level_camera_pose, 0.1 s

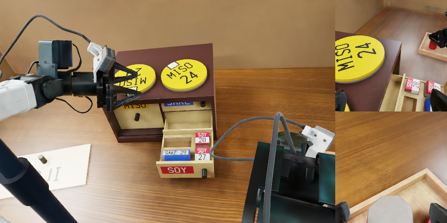R 252 617 413, 64 43 64, 70 4 -72, 66. L -155 439 538, 94 31 17, 18 0 -98, 73. Camera 700, -12 71 70, 99 16 0
R563654353564543564570504428066 L461610385594531517518500402073

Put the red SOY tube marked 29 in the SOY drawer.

R563657353563546562570502428066 L461610385594530517518500402074
